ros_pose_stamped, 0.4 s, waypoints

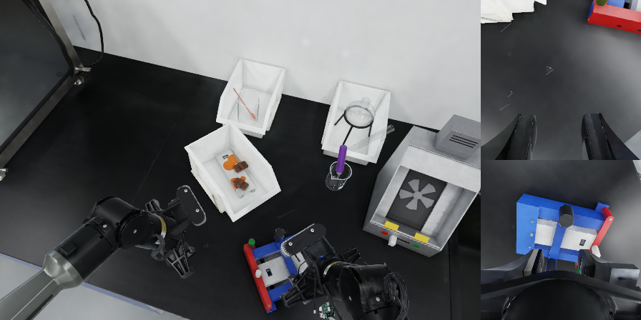R 355 -91 138, 23 24 -94, -77 64 -3, 38. L 338 162 146, 25 -23 -94, -66 -75 1, 29. Camera 171 -8 790, 51 16 -84, 30 -95 1
right_pose: {position: {x: 0.3547, y: -0.0908, z: 0.1382}, orientation: {x: -0.422, y: 0.890, z: 0.062, w: 0.160}}
right_gripper: {position: 0.0384}
left_pose: {position: {x: 0.3377, y: 0.1616, z: 0.1462}, orientation: {x: 0.922, y: -0.347, z: 0.157, w: 0.064}}
left_gripper: {position: 0.0290}

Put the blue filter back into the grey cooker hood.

right_pose: {position: {x: 0.3860, y: -0.0703, z: 0.1527}, orientation: {x: -0.280, y: 0.927, z: -0.024, w: 0.249}}
right_gripper: {position: 0.0378}
left_pose: {position: {x: 0.3381, y: 0.1622, z: 0.1429}, orientation: {x: 0.924, y: -0.347, z: 0.150, w: 0.062}}
left_gripper: {position: 0.0298}
